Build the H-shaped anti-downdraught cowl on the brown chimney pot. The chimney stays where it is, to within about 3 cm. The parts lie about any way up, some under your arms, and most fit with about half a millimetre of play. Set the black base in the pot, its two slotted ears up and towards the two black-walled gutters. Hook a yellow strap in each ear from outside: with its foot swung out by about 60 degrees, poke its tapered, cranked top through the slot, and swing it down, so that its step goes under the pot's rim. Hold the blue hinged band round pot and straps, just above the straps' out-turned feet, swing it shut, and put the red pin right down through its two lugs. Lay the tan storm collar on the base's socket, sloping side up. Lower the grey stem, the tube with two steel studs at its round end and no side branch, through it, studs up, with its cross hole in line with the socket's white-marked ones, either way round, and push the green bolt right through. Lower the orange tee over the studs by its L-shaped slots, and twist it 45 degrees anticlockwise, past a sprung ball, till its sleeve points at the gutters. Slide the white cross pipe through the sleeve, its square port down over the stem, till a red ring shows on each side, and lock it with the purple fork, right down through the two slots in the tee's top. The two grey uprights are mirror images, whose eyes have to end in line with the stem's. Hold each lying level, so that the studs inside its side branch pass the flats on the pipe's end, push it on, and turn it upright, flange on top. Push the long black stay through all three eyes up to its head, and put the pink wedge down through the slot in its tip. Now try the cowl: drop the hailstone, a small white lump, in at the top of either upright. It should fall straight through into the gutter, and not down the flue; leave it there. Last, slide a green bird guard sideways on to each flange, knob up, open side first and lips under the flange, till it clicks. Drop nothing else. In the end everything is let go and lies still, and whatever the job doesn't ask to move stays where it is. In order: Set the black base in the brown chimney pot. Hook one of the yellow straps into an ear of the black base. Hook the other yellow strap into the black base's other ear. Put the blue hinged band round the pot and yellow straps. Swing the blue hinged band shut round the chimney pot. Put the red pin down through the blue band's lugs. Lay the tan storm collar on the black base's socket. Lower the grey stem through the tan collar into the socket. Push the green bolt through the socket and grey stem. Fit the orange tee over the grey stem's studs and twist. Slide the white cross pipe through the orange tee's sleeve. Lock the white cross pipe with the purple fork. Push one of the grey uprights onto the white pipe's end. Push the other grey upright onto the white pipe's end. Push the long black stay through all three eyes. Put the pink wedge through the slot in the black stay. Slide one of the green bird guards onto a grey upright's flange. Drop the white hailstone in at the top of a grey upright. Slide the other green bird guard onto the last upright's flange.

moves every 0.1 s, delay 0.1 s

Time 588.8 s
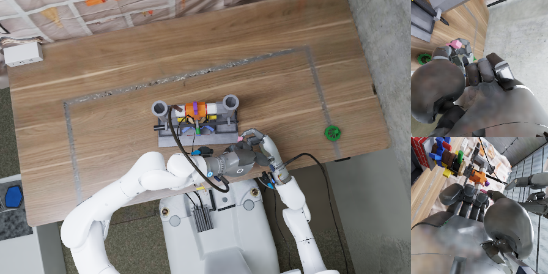C581 R530785293403480515488485402000e595790169 L529775287514561578599490490033e419744226

L501507508500502503500
L501506508
L501506507
L501505506
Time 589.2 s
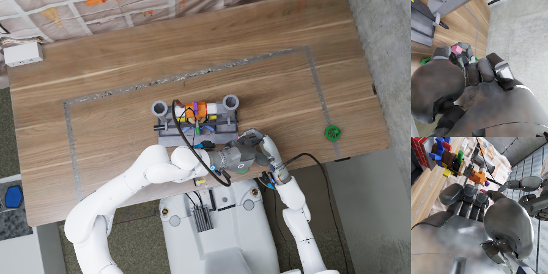C581 R530785293403480515488485402000e595790169 L530778291514561578599494487033e422743229

L502505506500500500495e501496503
L502505506500500500495e500495503
L500505505
L498504503
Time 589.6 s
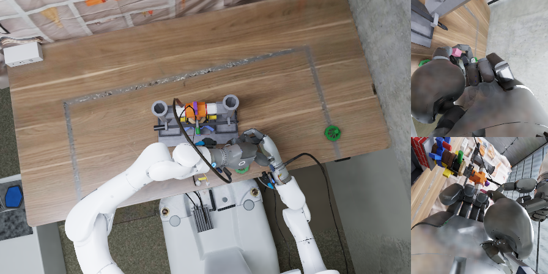C581 R530785293403480515488485402000e595790169 L531779293514561578599494487030e423742230

L499502502
hold
hold
hold
L500500501500500500471
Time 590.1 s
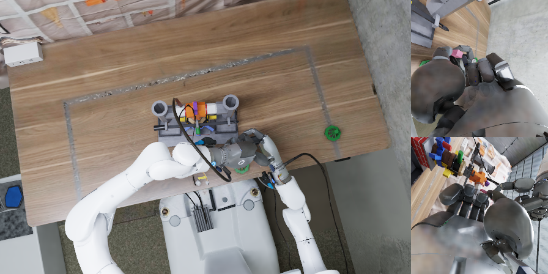C581 R530785293403480515488485402000e595790169 L530780293514561578599494487030e423742230

L500500500500500500471
L500500500500500500490
L500500500500500500490
L500500500500500500490
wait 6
R500500499500500500514
R500500499500500500511
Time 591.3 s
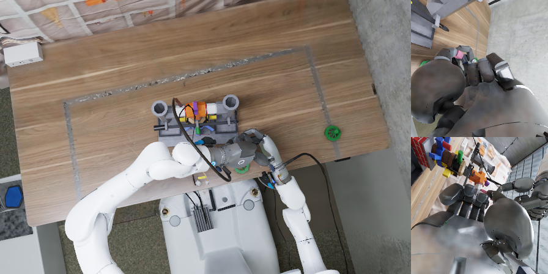C581 R530785293403480515488485402001e595790169 L530780293514561578599494487012e423742230

R500500500500500500508
hold
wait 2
R500500500500500501509
R500500500500500501509
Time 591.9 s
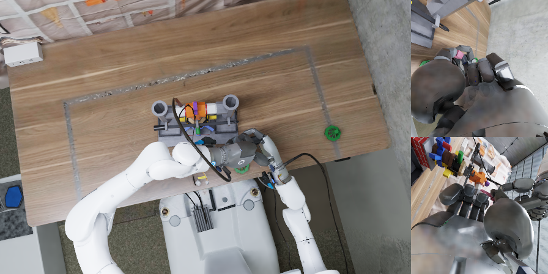C581 R530785293403480515488485402011e595790169 L530780293514561578599494487012e423742230

R500499500500500500505
hold
R509501498
R518504497
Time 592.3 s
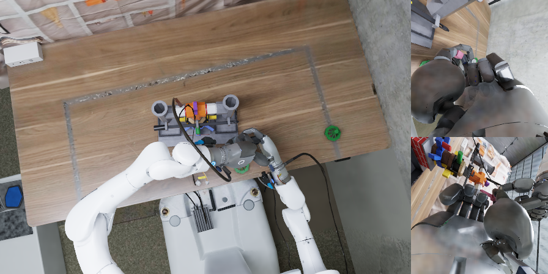C581 R530785293403480515488485402017e595790169 L530780293514561578599494487012e423742230

R515504498
R513504499
R513503498
R515504498
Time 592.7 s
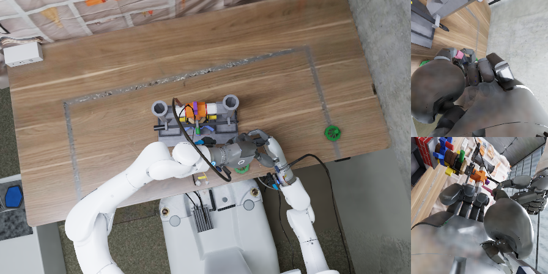C581 R535786292403480515488485402017e597789168 L530780293514561578599494487012e423742230

R512503498
R510502499
R509502499
R509502499
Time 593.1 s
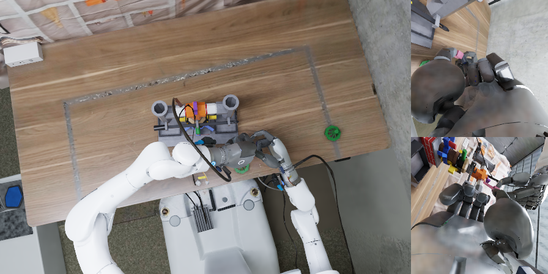C581 R539787292403480515488485402017e598789168 L530780293514561578599494487012e423742230

R509503499
R508502499
R505502499
R503501500
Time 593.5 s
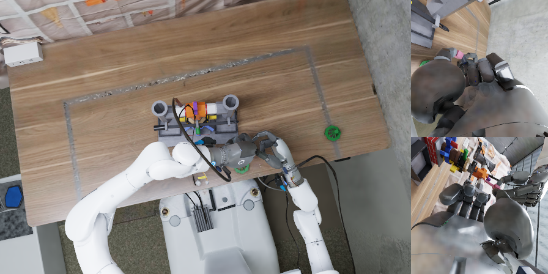C581 R541787291403480515488485402017e599788168 L530780293514561578599494487012e423742230

hold
hold
hold
hold
hold
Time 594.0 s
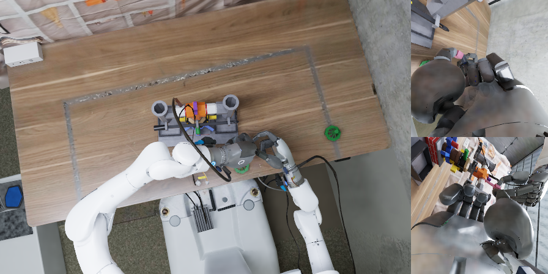C581 R542788291403480515488485402017e600788168 L530780293514561578599494487012e423742230

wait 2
R502502505499499495500
R505504511499498490500
R508504518500496485500 L498501510500494500490
R509504521500495483500 L496503519500488499490
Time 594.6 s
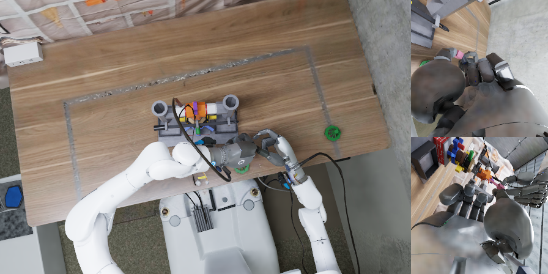C581 R543790294401489513489484402017e604787170 L530780294513561578599494489012e423743230

R510503523500495482500 L495505526501484498490
R510504523499495482500 L494507528501483498490
R509504523499495482500 L495508524500488499490
R507503523500495482500 L496510521499493499490
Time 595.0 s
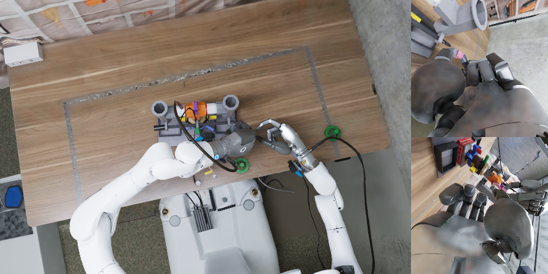C581 R546793302401514506492484402017e613784179 L528782305497560580599492509012e425746229

R505503522500495482500 L495511519499497500490
R503503522500495481500 L495513517
R501503521500495481500 L497508510
R499502521500495482500 L498503503
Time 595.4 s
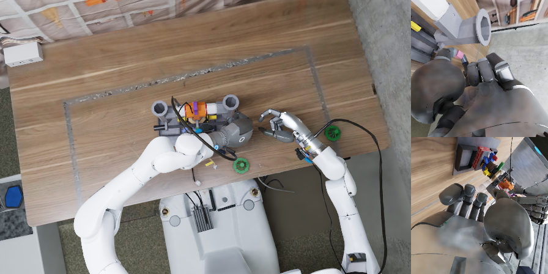C581 R549796311408539499495484401018e621779190 L526785312494560579599492514012e427747231

R495504520499494482500
R493504519499494482500
R491503519500495482500
R489504518500495483500
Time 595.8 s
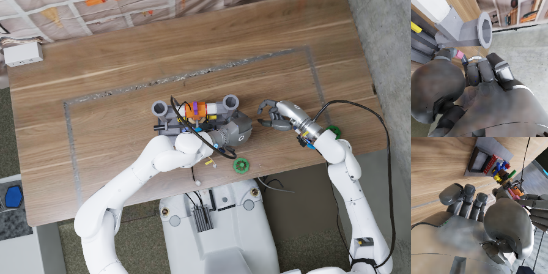C581 R548799318421561491497482402018e626774203 L526786312494560579599492514012e427747231

R487504517499494483511
R487504516499494484511
R491501512500496489506
R492501509500497491500
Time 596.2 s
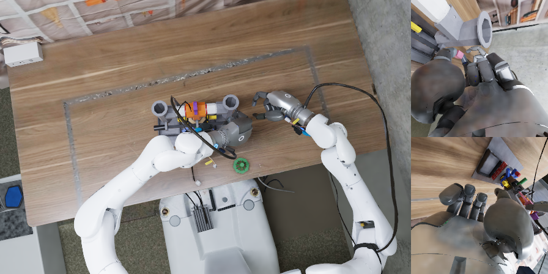C581 R545801324437576485500481402027e627768216 L526786312494561579599492514012e427747231

R493503508500498491500
R493502508500498492500
R493501506500497493500
R495501505500498495500
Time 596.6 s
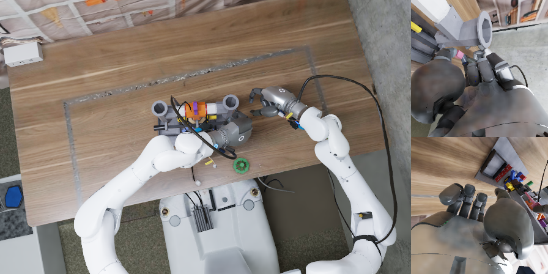C581 R542803327447583483501481402027e625766223 L526786312494561579599492514012e427747231

R496501506500499495500
R496503506499498494500
R495502506499498494500
R496500504500499497500
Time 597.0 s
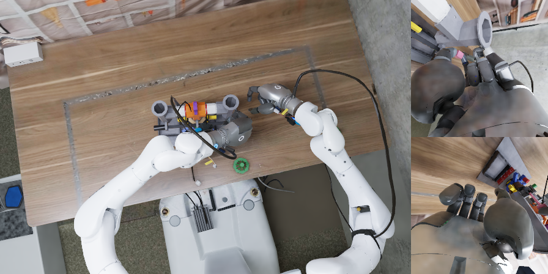C581 R541804329454587481502480402028e624764228 L526786312494561579599492514012e427747231

R497499501
R498500500
R498500500
hold
R498500500
R498500500
hold
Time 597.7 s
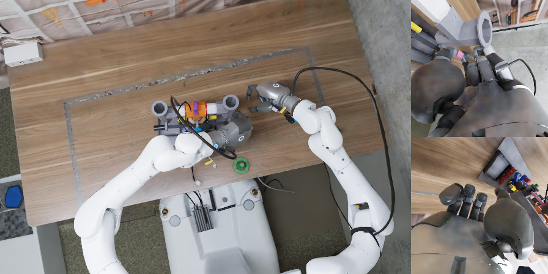C581 R541803330455588481502480402028e623763230 L526786312494561579599492514012e427747231

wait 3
L499502499
L499504499501500501490
L499504499
L500503499
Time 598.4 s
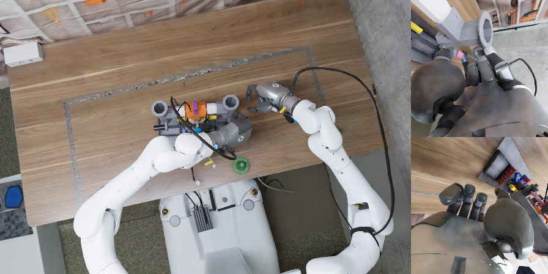C581 R541803330455587481502480402028e623763230 L526786312494560580599493513012e427747230

hold
hold
hold
L499501501
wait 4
L499502501
L500504501
L500506500
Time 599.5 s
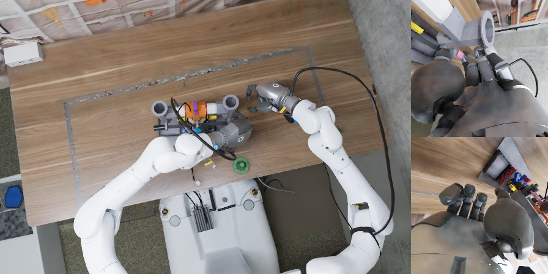C581 R541803330455587481502480402028e623763230 L526787312493560580599493514012e427747230

L501507499
L501508499
L500508499
L500505499
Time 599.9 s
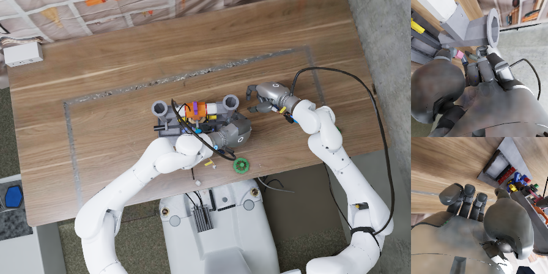C581 R541803330455587481502480402028e623763230 L526790312493560580599493514012e427748230

L500505499
L500506500499500500490
L500505499
L501505499
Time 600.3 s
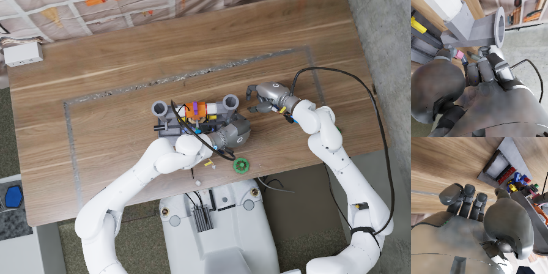C581 R541803330455587481502480402028e623763230 L525792312493560580599493514012e427749229

L502506499
L502505499
L501505499
L501506499
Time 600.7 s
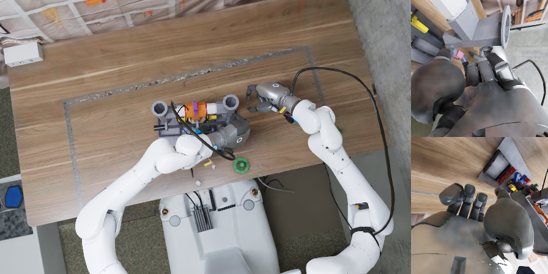C581 R541803330455587481502480402028e623763230 L525794312493560579599493514012e427750229

L501505498
L501503498
hold
hold
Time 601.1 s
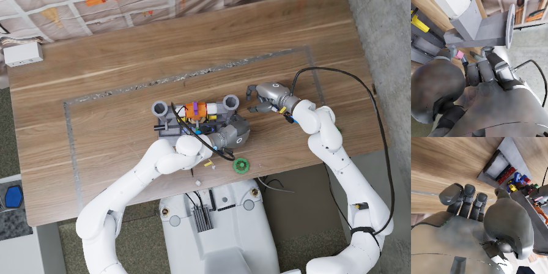C581 R541803330455587481502480402028e623763230 L525795312493560579599493514012e427751228

hold
L501501499
L501502499
L501503499
L501503500
L501502500
hold
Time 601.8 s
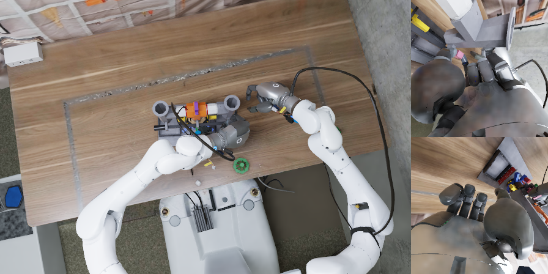C581 R541803330455587481502480402028e623763230 L525796312493560579599493514012e427751228

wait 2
L501500500499500500514
L500500501
L501499501
L501499501501500500495
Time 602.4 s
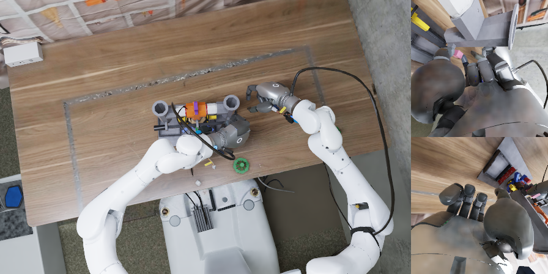C581 R541803330455587481502480402028e623763230 L525796312493561579599493514020e427751229

L501499501
L501499500500500500504
L501499500500500500514
L501499500500500500510
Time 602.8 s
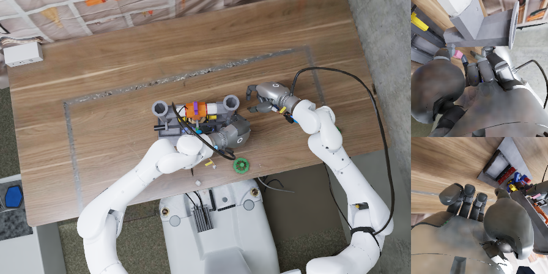C581 R541803330455587481502480402028e623763230 L526796312493561579599493514021e427751229

hold
hold
hold
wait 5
R514501497501501499500 L496490493
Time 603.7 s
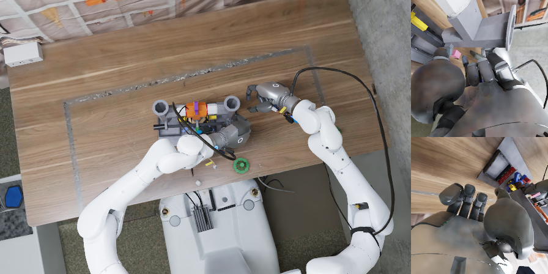C581 R541803330455587481502480402028e623763229 L526796312493561579599493514027e427751229

R528501493502503499500 L493479486
R538501491502504499500 L491474483500499499500
R540502490502503498500 L491474481499498498500
R538502491502503498500 L491478481498498498500
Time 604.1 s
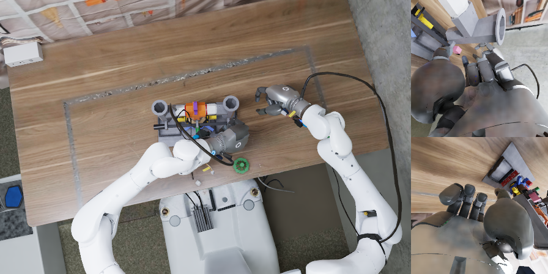C581 R550803328455588485498482402028e628762223 L523790306493562578599493515027e424749227

R537502491502504498500 L492491482495496496500
R538502490502504499500 L491503483492494493500
R536502490501503499500 L491510484491494493500
R537503490501503498500 L492510484491494493500
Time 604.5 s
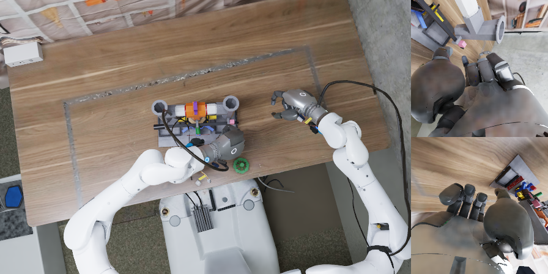C581 R564803325456589490494485401028e634759214 L520787299493570571597488522027e419750222

R539504491502504498500 L493509483491493493500
R538505491502504498500 L492510483491493493500
R537507491501504499500 L492510483491494493500
R537508491502503499500 L492510483490493493500e488502482
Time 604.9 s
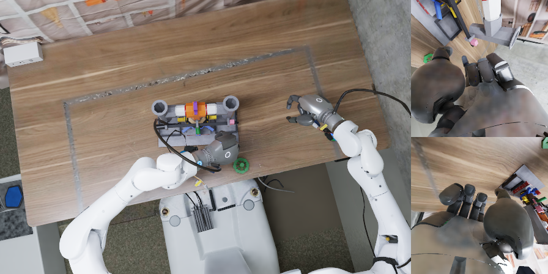C581 R578805321458590494489488401028e638757205 L517791292494579561593482532027e415753215

R537508492502503499500 L492510484491493494500e488501482
R537510491501504499500 L492511484491494494500
R537511491501504499500 L493513482490494493500
R535511491502504499500 L492511485491494493500
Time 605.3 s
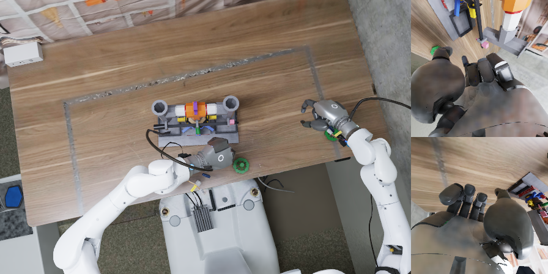C581 R591808318459591498485491402028e639758197 L514795285497587549588479543027e411754208

R535512492502504499500 L492511485491493493500
R535514491501503499500e502498485 L492512485491493493500
R534514491501503499500e502497487 L492512486491494493500
R534515491501504499506 L491512487490494493500
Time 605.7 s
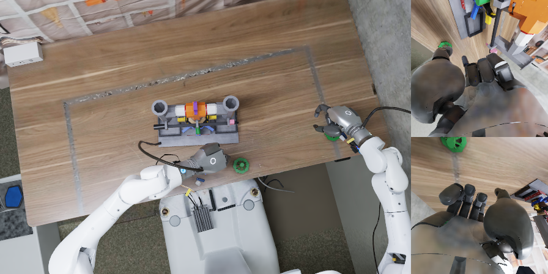C581 R604812315460592503481494402028e639758191 L511800279502593537581477554027e407756201

R535516491502504499506 L490513488490493493500
R533516492502503499500 L490514490491493493500
R534516491501503499500 L490515489491493493500
R535515491501503499500 L489515489490492493500
